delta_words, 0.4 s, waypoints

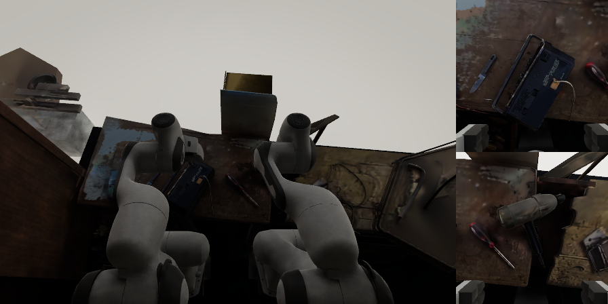R 211 935 439, 1 100 0, 100 -1 0, 78. L -193 936 432, 0 100 -4, 100 0 2, 78. Camera 1247, 0 89 45, 100 0 0

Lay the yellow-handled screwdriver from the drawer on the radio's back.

L left 43 down 43 away 17 tipaway 1 ccw 7 tipright 2
